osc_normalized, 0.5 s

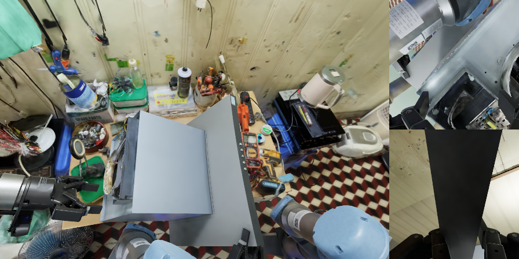R 94 -53 360, 86 -35 36, 12 84 54, 39. L 251 351 388, -12 -81 -57, 76 29 -58, 87. Camera 122 165 979, 46 -16 -87, -17 -98 9

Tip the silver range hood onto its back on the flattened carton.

[-0.007, -0.030, -0.025, 0.021, -0.005, 0.001, 0.39, -0.004, -0.037, 0.034, 0.020, -0.001, -0.004, -0.99]
